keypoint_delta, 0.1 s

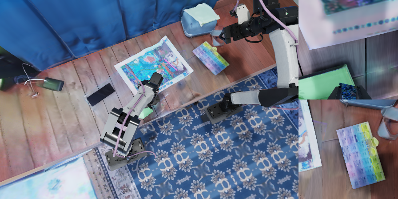R 374 618 486, -18 87 45, 93 -1 38, 90. L 4 874 223, 1 100 0, 94 -1 35, 13. Camera 931, 1 96 27, 100 -1 0

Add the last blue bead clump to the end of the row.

R500500500 L518489532495500485502500512
